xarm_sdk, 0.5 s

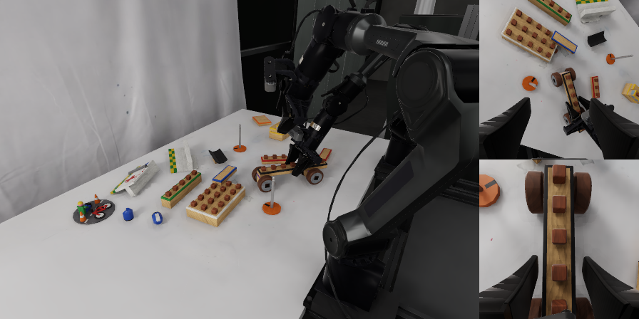R 260 -28 52, 33 38 -86, 75 -66 0, 49. L 229 135 272, 47 -16 -87, 47 -78 40, 68. Camera -47 715 497, 50 -73 -47, -83 -56 0
right.set_servo_cartesian([259.6, -27.6, 52.0, -179.9, -30.6, 48.9])
right.set_gripper_position(415)
left.set_servo_cartesian([228.5, 135.0, 271.8, 155.1, -17.3, 38.9])
left.set_gripper_position(583)

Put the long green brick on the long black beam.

right.set_servo_cartesian([252.4, -33.1, 73.1, -179.8, -30.2, 49.6])
right.set_gripper_position(420)
left.set_servo_cartesian([251.6, 129.8, 261.9, 155.6, -12.7, 43.5])
left.set_gripper_position(419)
